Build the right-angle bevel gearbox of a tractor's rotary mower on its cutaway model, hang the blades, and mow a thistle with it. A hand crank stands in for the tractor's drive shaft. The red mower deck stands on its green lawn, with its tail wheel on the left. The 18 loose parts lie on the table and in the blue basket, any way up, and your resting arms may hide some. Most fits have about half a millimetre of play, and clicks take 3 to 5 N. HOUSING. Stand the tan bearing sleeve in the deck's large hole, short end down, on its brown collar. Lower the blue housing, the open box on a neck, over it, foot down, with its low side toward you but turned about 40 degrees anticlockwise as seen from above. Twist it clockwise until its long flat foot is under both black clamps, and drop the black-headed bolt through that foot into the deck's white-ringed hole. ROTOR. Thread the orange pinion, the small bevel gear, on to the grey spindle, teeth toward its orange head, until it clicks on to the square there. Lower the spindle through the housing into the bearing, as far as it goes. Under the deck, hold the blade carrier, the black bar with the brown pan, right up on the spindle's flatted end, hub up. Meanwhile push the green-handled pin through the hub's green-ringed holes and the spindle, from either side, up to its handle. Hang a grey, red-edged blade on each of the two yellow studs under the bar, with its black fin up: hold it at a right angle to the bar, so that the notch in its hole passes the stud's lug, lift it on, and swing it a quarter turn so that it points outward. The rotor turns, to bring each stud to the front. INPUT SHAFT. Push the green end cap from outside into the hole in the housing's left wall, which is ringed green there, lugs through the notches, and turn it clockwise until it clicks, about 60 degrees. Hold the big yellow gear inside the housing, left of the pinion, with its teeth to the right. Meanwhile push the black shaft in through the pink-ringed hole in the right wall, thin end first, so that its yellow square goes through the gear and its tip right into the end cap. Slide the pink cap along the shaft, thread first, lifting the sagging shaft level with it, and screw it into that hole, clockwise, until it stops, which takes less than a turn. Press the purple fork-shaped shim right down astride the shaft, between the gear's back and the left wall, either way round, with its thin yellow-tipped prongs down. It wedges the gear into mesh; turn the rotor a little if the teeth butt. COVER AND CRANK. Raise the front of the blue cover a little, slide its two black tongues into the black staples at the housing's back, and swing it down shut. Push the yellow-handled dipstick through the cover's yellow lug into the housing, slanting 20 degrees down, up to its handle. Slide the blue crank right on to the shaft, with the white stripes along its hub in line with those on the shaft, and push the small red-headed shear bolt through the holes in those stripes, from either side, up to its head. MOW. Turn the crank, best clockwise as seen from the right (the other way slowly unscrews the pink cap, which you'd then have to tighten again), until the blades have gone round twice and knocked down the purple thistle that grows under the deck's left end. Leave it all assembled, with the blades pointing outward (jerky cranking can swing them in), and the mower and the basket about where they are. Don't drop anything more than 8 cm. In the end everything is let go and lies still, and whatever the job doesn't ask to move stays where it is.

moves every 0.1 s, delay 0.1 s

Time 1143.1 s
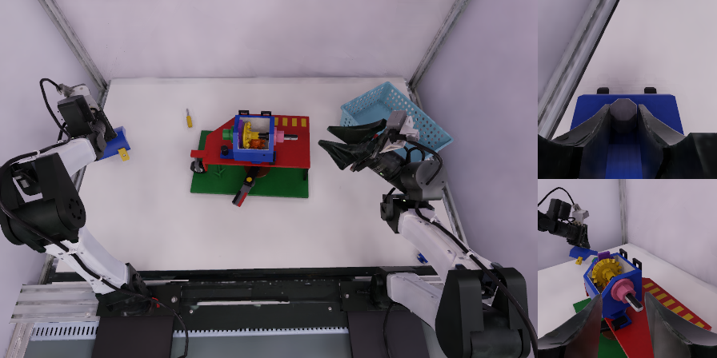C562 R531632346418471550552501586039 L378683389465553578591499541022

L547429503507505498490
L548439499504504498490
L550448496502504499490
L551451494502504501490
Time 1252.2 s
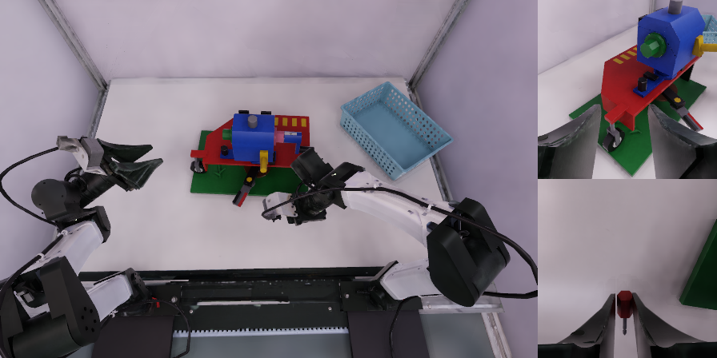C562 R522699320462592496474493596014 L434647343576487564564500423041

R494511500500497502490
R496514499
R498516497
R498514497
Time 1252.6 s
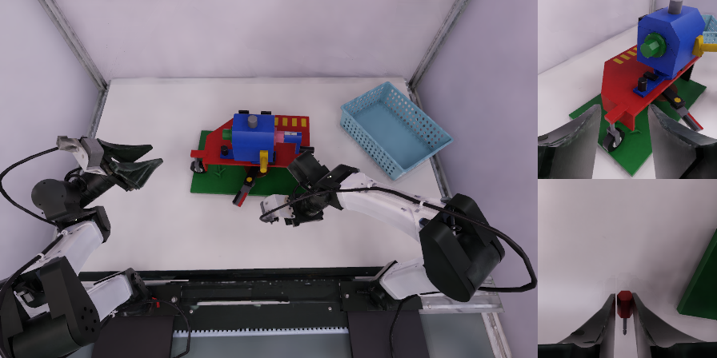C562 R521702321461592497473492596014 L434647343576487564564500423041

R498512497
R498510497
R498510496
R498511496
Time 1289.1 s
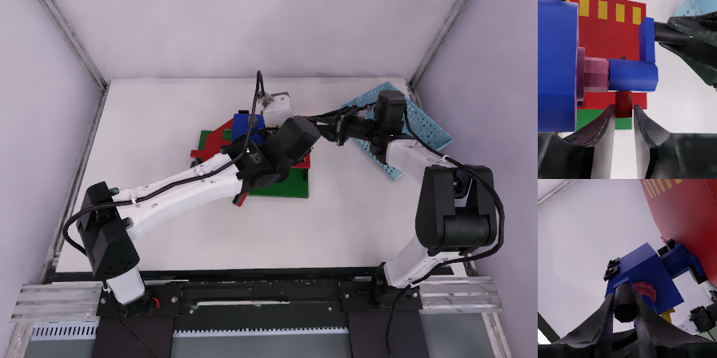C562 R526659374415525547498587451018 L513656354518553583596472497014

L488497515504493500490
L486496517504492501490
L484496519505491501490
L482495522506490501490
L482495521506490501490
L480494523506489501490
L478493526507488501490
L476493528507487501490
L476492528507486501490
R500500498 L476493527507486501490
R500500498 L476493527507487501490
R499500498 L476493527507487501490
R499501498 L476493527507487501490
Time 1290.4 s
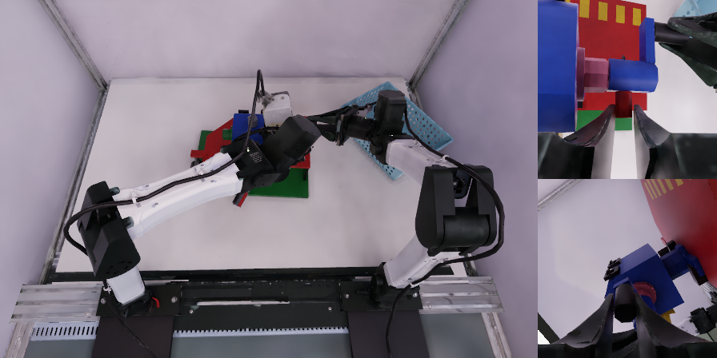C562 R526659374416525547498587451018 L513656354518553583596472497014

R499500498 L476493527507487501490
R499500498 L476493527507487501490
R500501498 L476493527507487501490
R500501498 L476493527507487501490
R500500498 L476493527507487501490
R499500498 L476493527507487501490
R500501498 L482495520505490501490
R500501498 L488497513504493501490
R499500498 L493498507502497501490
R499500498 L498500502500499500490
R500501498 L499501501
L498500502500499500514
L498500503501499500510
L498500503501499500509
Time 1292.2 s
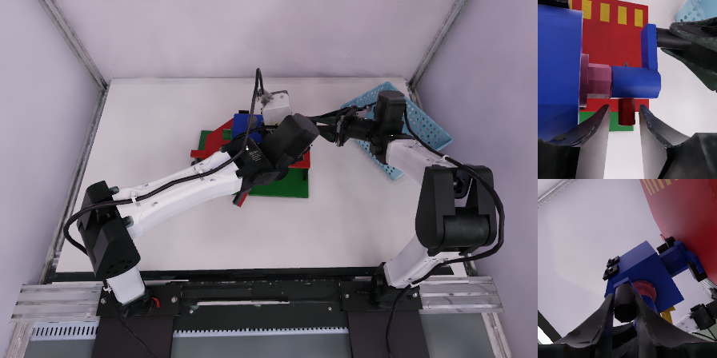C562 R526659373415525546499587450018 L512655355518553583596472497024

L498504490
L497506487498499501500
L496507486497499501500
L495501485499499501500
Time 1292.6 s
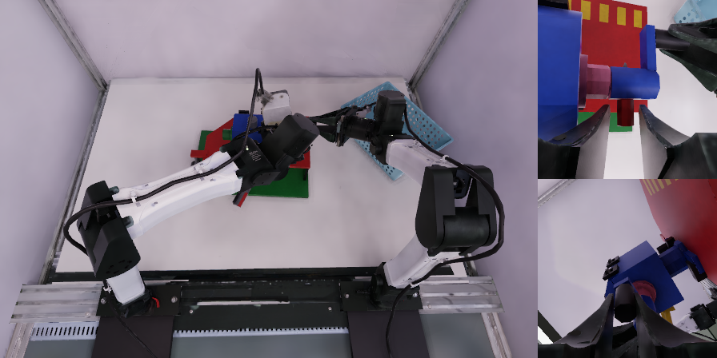C562 R526659373415525546499587450018 L512655355518553583596471498024

L495495483500499501500
L494495484
L493495487
L492494489
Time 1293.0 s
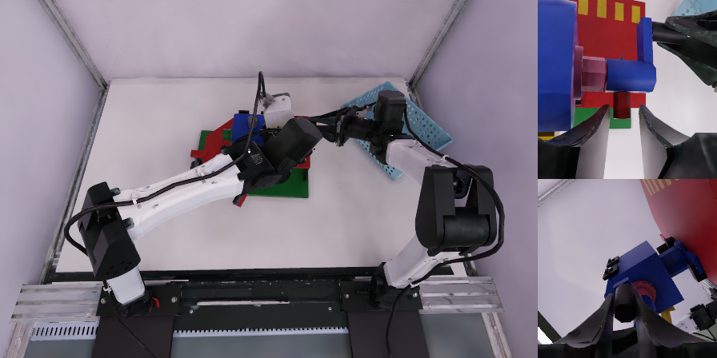C562 R526659373415525546499587450017 L513656353518553583596472497024

L491494491
L492494491
L492494491
L493494491
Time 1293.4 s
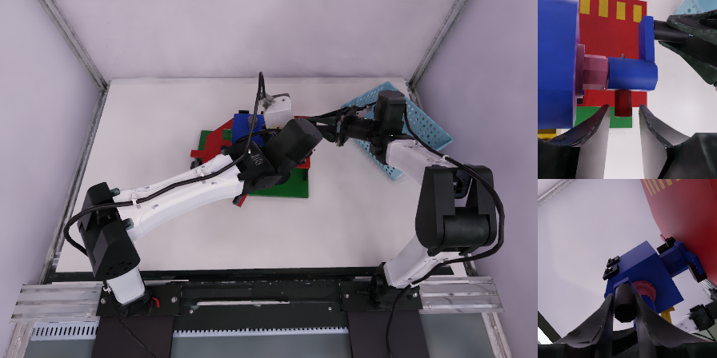C562 R526659373415525546499587451017 L512655353517553583596472498024

L495495493
L497499496
L499503499
L500506500
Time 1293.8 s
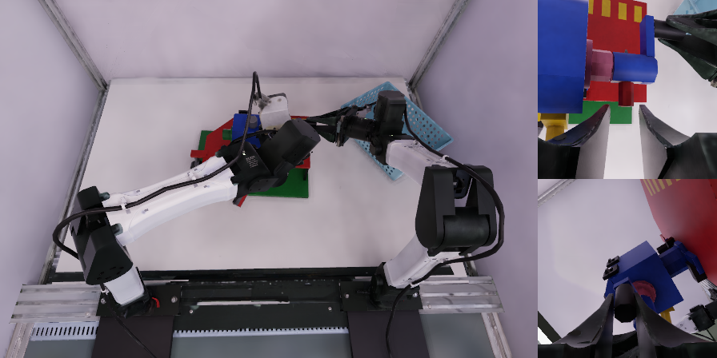C562 R526659373415525546499587451017 L511653351517552584596472498024

L501504501
L501503501
L501502501
L501502501
L501502501
L501502501
L501502501
L501502501
L501502501
L501502501
L501502501
L501502501
L501502501
L501502501
L503496488499504500500
L505491475499507500500
L504468481501512496500
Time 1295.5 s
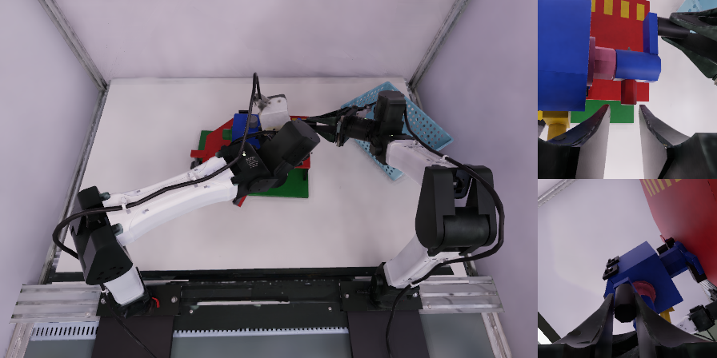C562 R526659373415525546499587451018 L511654350517553583596472498024

L503444490503516492500
L495422500505520488500
L494429503505516489500
L493424502507518488500
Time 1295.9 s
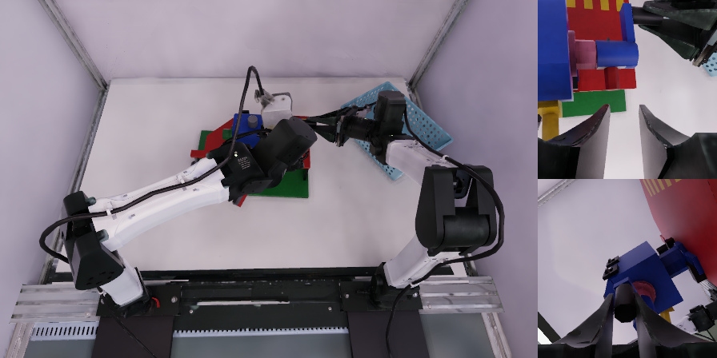C562 R526659373415525546499587451018 L512644348531551580593468485024

L490431497508521490500
L485432495509525490500
L468430497514524489500
L458428497517524486500
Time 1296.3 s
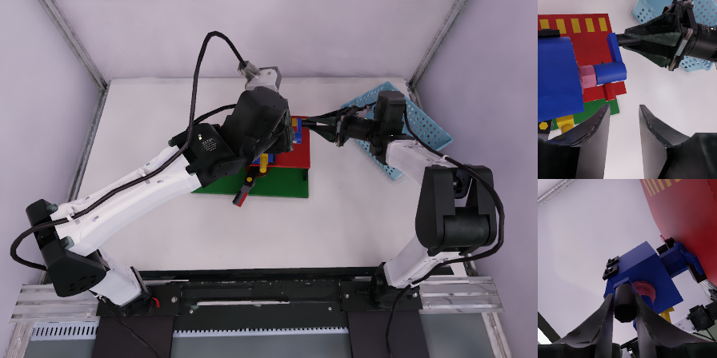C562 R526659373415525546499587451018 L507631349546546576588463469024

L454446494519521488500
L457463493518519490500
L463478493517517492500
L480483493514515494500
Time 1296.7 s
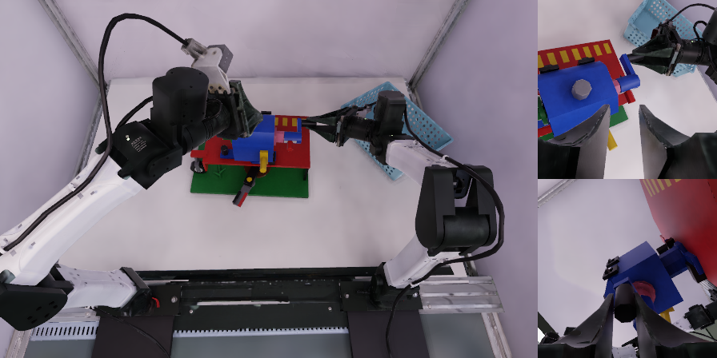C562 R526659373415525546499587451018 L489622350558532575580461455024

L481486496515513493500
L479488497517512492500
L469494499518511491500
L474486499517508492500
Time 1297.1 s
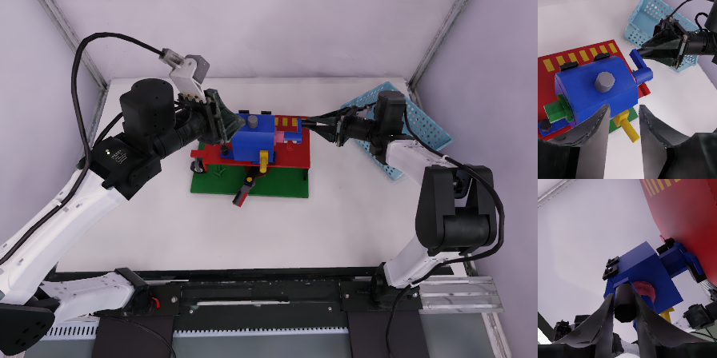C562 R526659373415525546499587451018 L479628351562526574577461449024

L478481499520510491500
L479481500522511491500
L472491502523511491500
L477488502519509493500
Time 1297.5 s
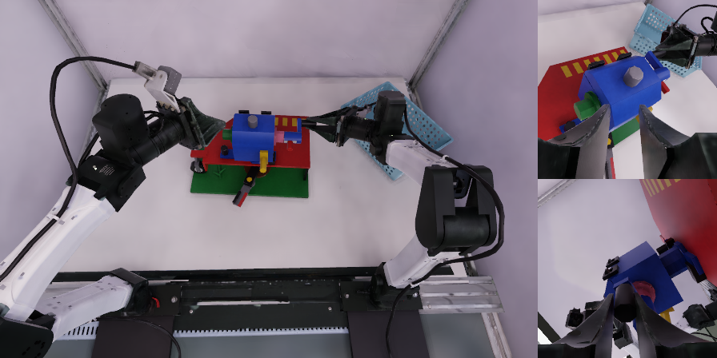C562 R526659373415525546499587451018 L468631353565515575574462444024

L480484498521510494500
L479482496524511496500
L471490496525511496500
L476490495521509498500
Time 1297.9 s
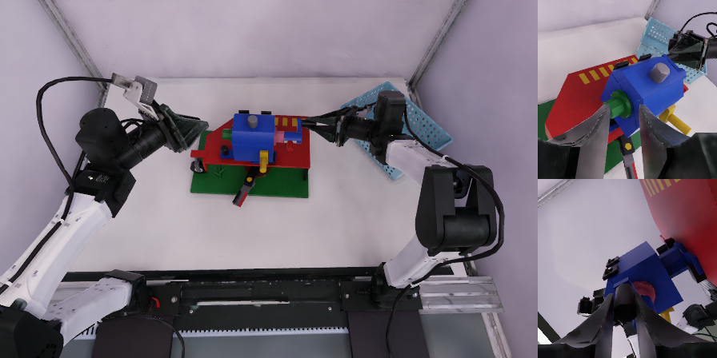C562 R526659373415525546499587451018 L458635356566503575571465439024

L479489490521510500500
L480491486521511502500
L473501485521510503500
L467509483519508505500
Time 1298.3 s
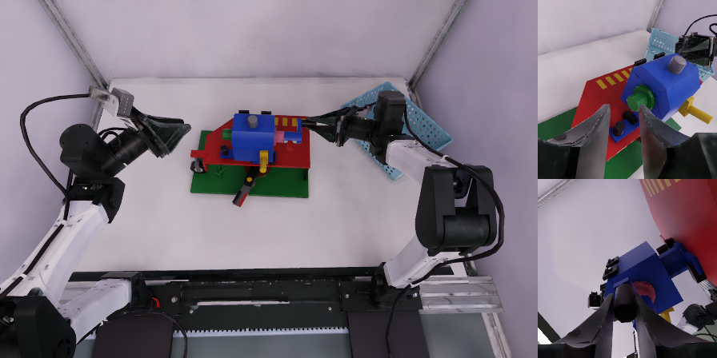C562 R526659373415525546499587451018 L448637355568493573569474433024

L473509479519509506500
L481506478516510507500
L487504477515510507500
L491503479512509507500
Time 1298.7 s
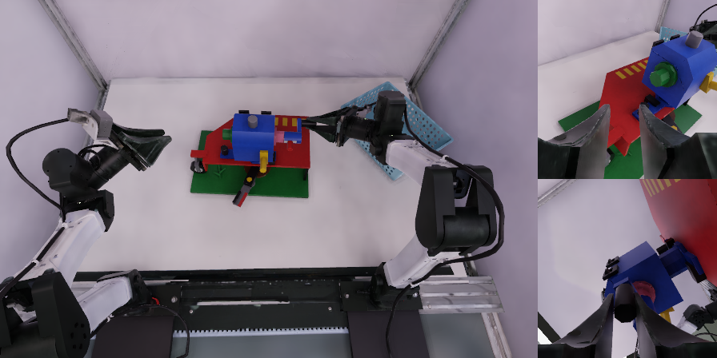C562 R526659373415525546499587451018 L439642351570487570568485429024

L493504480510507507500
L494505483507506506500
L497502487505505505500
L498503489504504504500
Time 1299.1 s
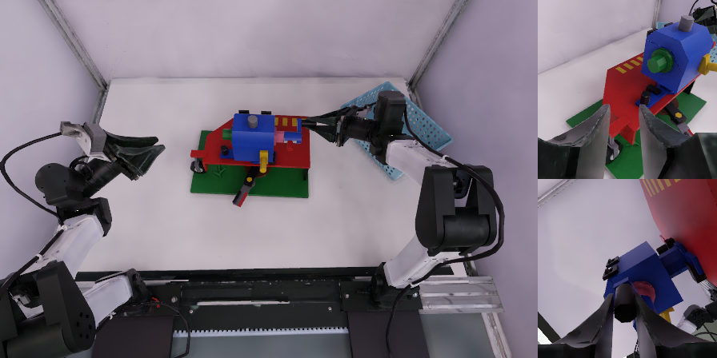C562 R526659373415525546499587451018 L436644347574486566566494425024

L498504490502504503500
L496507490502503503500
L495507491501502503500
L496507491501502503500
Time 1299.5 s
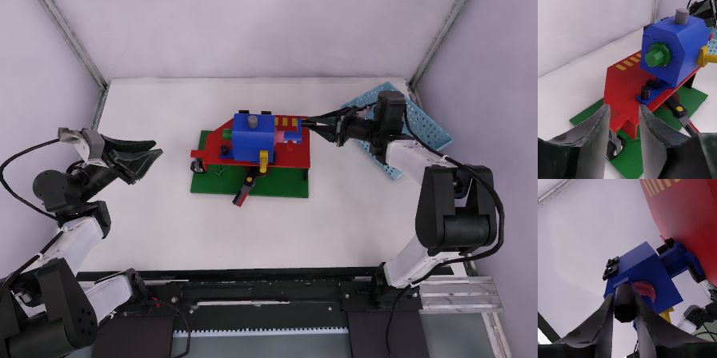C562 R526659373415525546499587451018 L435646345575486565565498424024

L497505491501503503500
L498503493501502502500
L499502495
L500502496
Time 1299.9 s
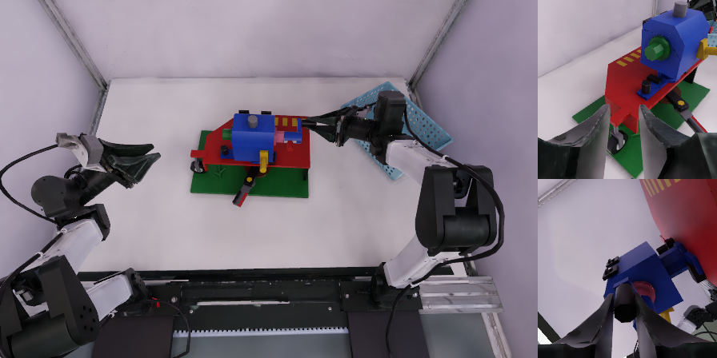C562 R526659373415525546499587451018 L434646344575486564565501424024

L500503497
L500503497
L500503497
L500503498
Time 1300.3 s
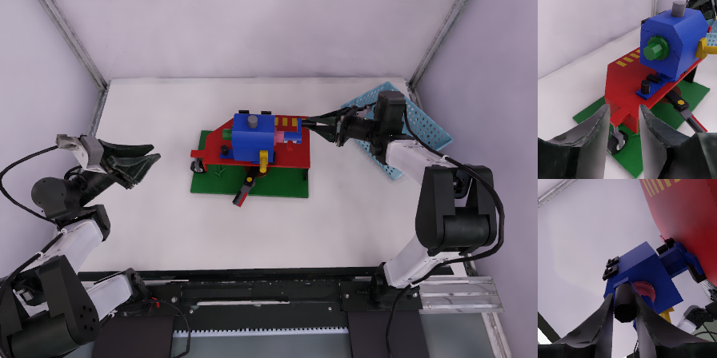C562 R526659373415525546499587451018 L434646343576486564565501424024

L500502499
hold
hold
hold
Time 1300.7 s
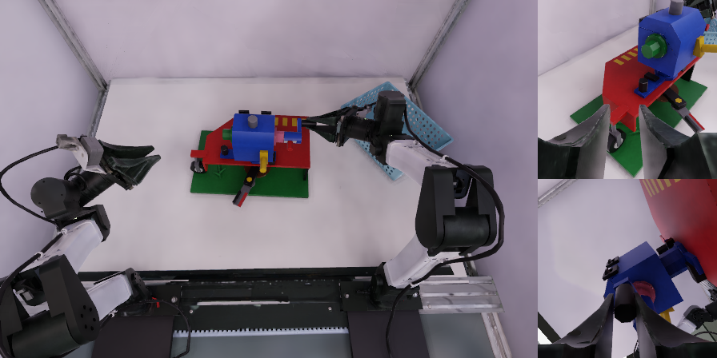C562 R526659373415525546499587451018 L434647343576487563564501423024

hold
R500501500
R500503500
R500506499
R500509499
R500514497
R499517496
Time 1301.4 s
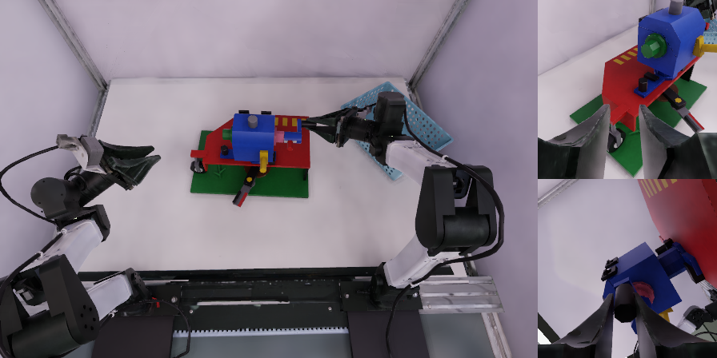C562 R526660373415525547499587450018 L434647343576487563564501423024

R499520492
R498522490
R497522484
R496521480
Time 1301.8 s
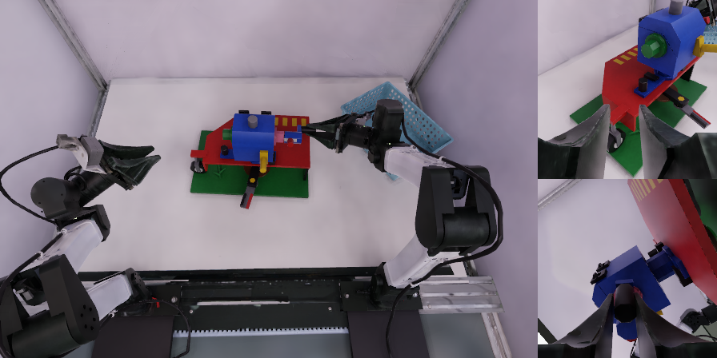C562 R526665371416526548498587450017 L434647343576487563564501423024

R496518476
R496511475
R496504475
R496500474
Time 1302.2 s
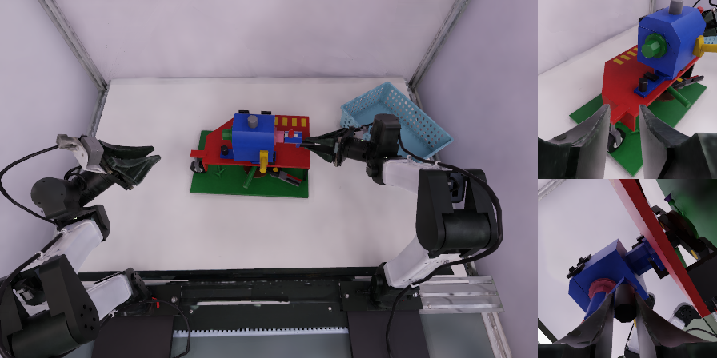C562 R526671363415526546498586448018 L434647343576487563564500423024

R496495475
R496492475
R495487476
R495483476
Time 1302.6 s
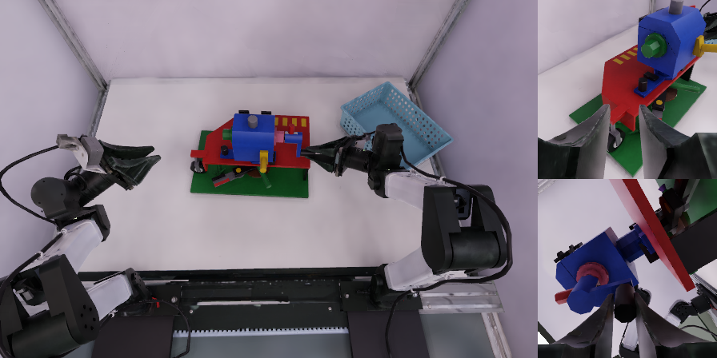C562 R526669356416526547498587450018 L434647343576487563564500423024

R495478478
R495475481
R495472486
R496471490
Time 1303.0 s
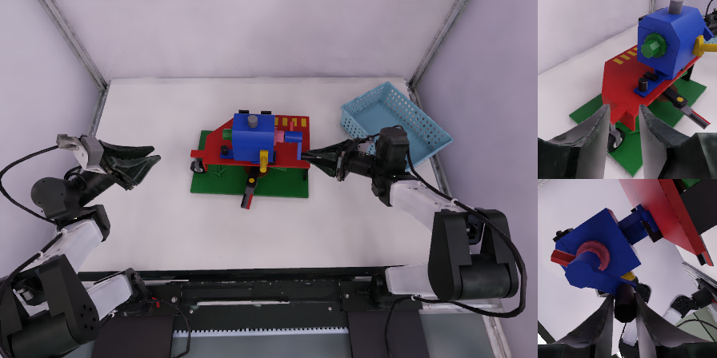C562 R525663351416526547499587451018 L434647343576487563564500423024

R496470497
R497467502
R497466508
R497465511
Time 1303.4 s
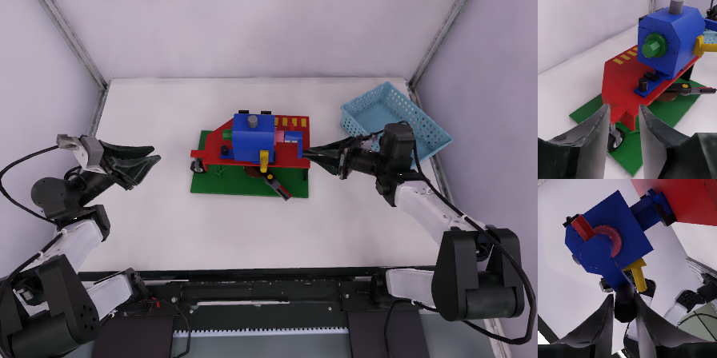C562 R525657350416527547499586448018 L434647343576487563564500423024

R498466517503498501490
R499469522503499500490
R500476526
R501484528
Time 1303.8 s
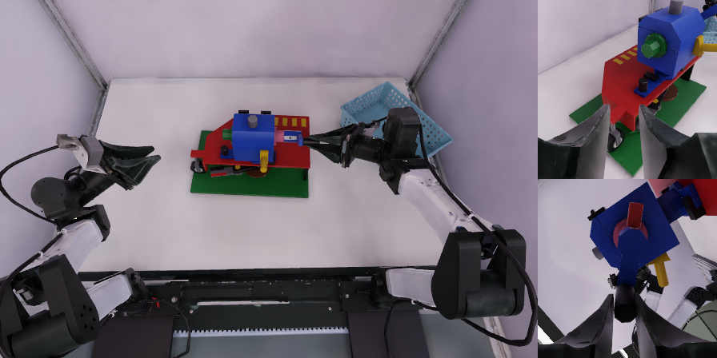C562 R525649355415525547498587450018 L434647343576487563564500423024

R501491528
R501497528
R501503527
R501507527
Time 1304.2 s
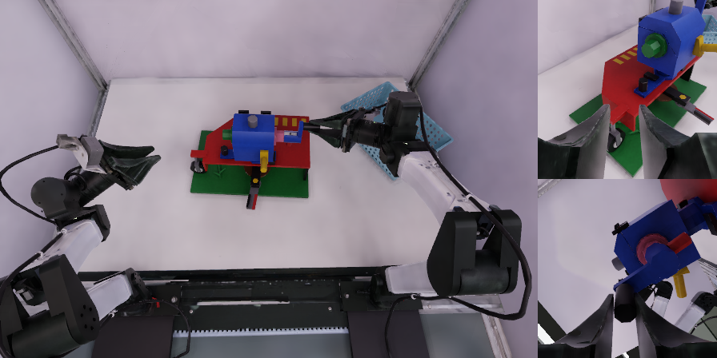C562 R525647363415525547498586449018 L434647343576487563564500423024

R501512526
R501517525
R501521521
R501525518
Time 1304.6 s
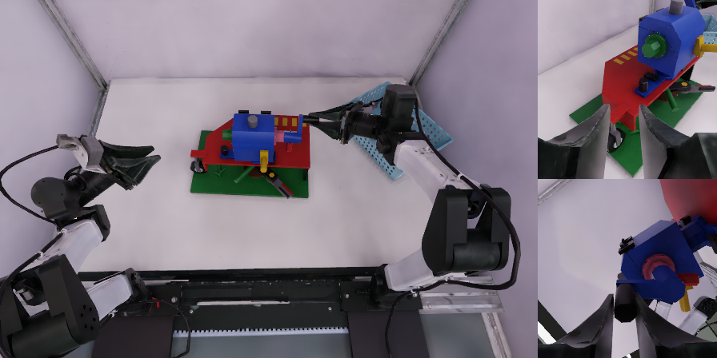C562 R526650370415525546498586449017 L434647343576487563564500423024

R500528513
R500529509
R499530503
R499531499503499499490
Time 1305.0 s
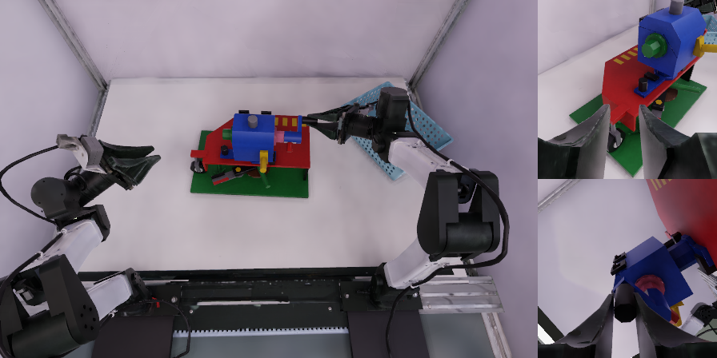C562 R526657373415526546498585448017 L434647343576487563564500423024

R499531493503498499490
R498530489503498500490
R498527483503498500490
R497524479503498500490
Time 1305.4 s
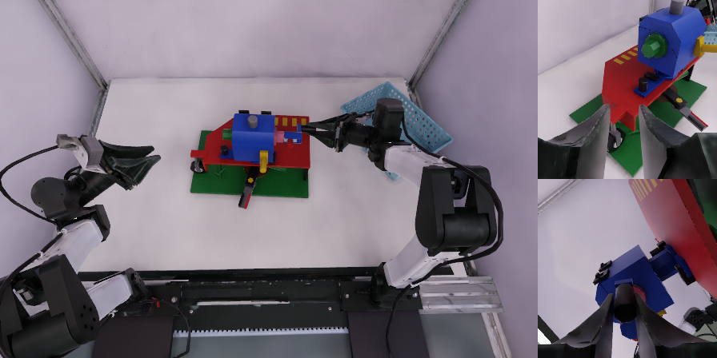C562 R526665371416526547497586448017 L434647343576487563564500423024

R496517477503497500490
R496510476504498500490
R497503475504499499490
R496501473504500499490
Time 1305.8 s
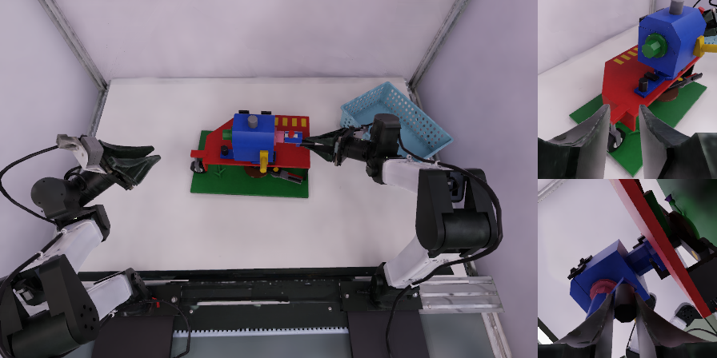C562 R526671363415526546498585448018 L434647343576487563564500423024

R496495474503500499490
R496491474503499499490
R495486476
R495483477
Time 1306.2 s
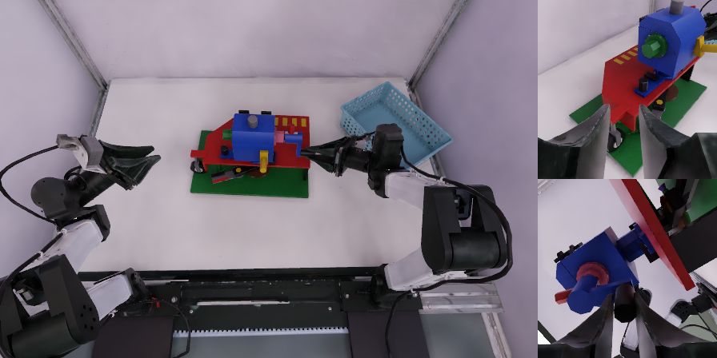C562 R526669356415526547498586449018 L434647343576487563564500423024

R495479479
R495476482
R496473487
R496472491
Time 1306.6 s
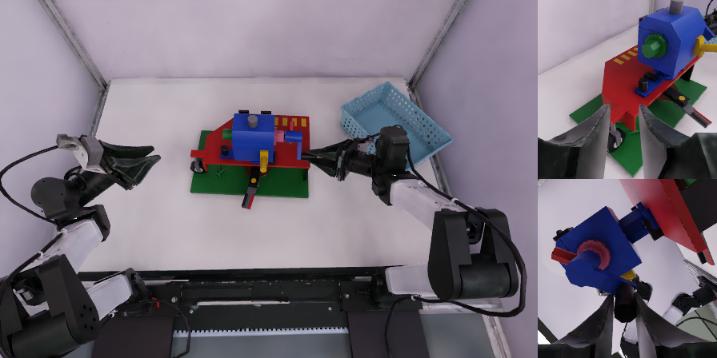C562 R525663350415526547498586450018 L434647343576487563564500423024

R497471497
R497468502
R497467508
R497467512
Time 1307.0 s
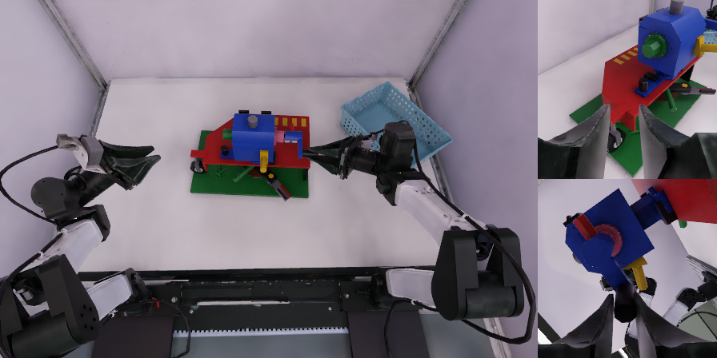C562 R525657350415527546498585448018 L434647343576487563564500423024

R498468517503499500490
R499472521503500500490
R500478524
R500486523
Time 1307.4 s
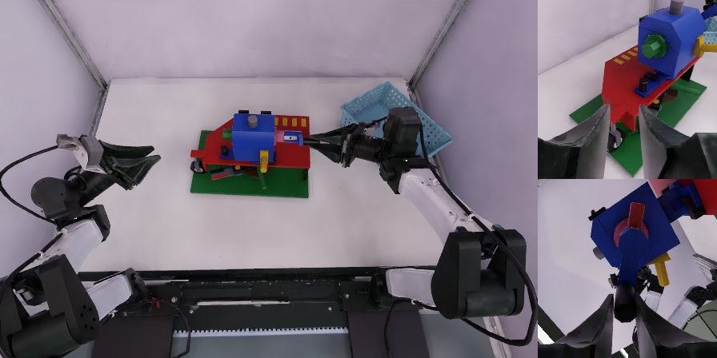C562 R525649354415525546498586450018 L434647343576487563564500423024

R500490519
R500494516
R500496514
R500497514
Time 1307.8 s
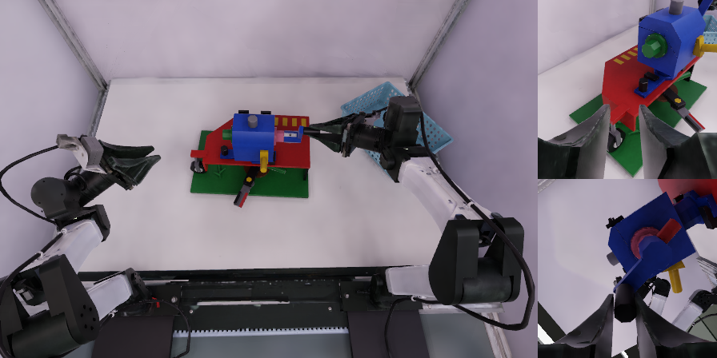C562 R525647359415525547498587450018 L434647343576487563564500423024

R500498513
R500499513
R500500513
R500500511
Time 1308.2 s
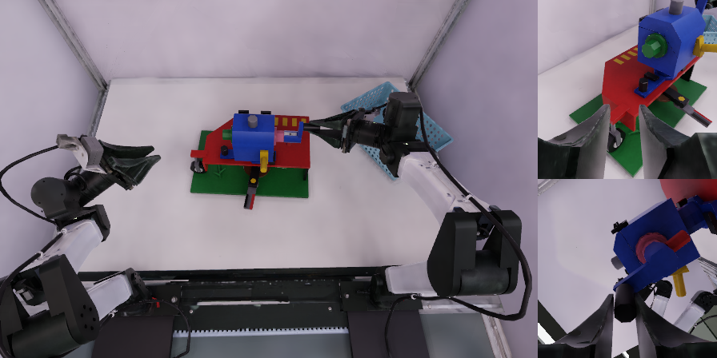C562 R525647361415525546498586450018 L434647343576487563564500423024

R500500510
R500500509
R500500509
R500500508
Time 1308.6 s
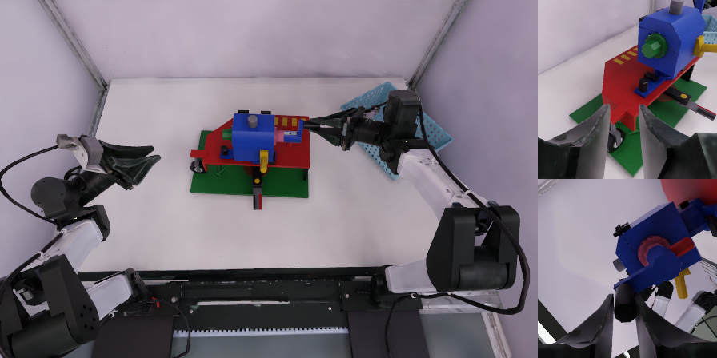C562 R525647362415525546498586450018 L434647343576487563564500423024

R500500507
R500500506
R500500506
R500500505
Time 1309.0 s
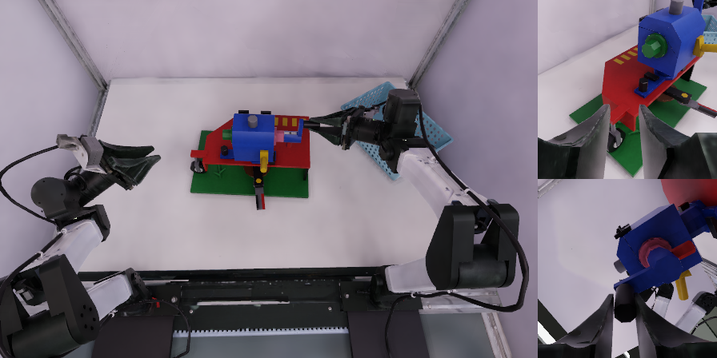C562 R525647363415525546498586449018 L434647343576487563564500423024

R500500503
hold
hold
hold
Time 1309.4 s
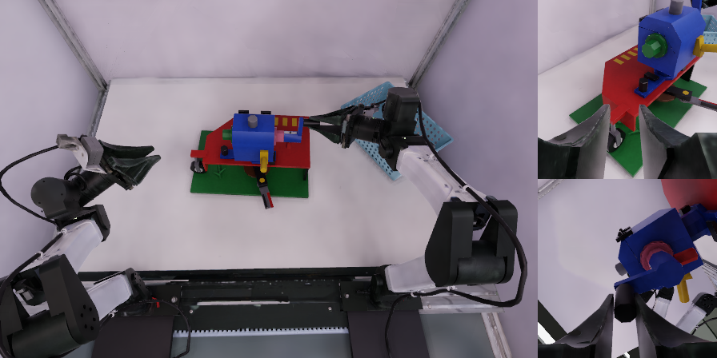C562 R525647364415525546498586450018 L434647343576487563564500423024

hold
hold
hold
R500500500501500500521
R500500500500500500521
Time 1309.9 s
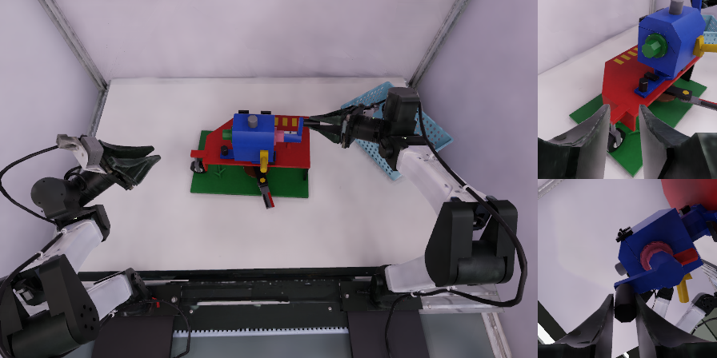C562 R525647364415525546498587450018 L434647343576487563564500423024

R500500500500500500520
hold
hold
hold
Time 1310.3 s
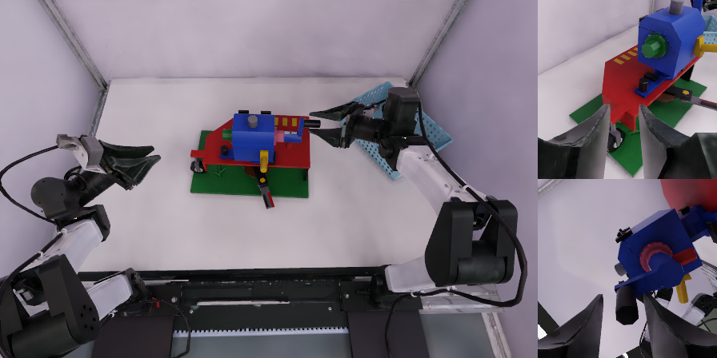C562 R525647364415525546499587450037 L434647343576487563564500423024

hold
R504498493501498500500
R508497486502497500500
R517495482502497500500
R522491478502497501500
R518490479501497501500
R515490479501497501500
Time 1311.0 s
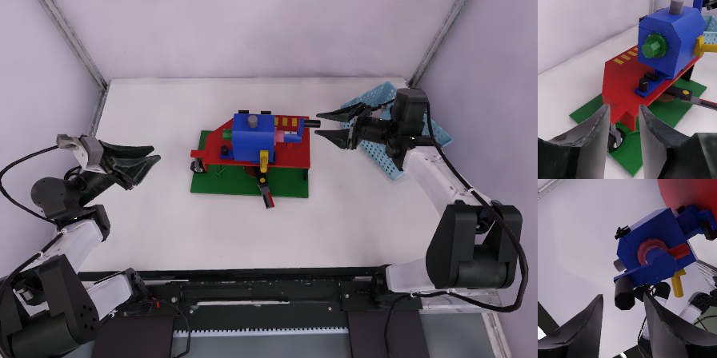C562 R532646362416525548499587451037 L434647343576487563564500423024

R511491481500497501500
R512491483500497502500
R512489485
R510488486501498502500
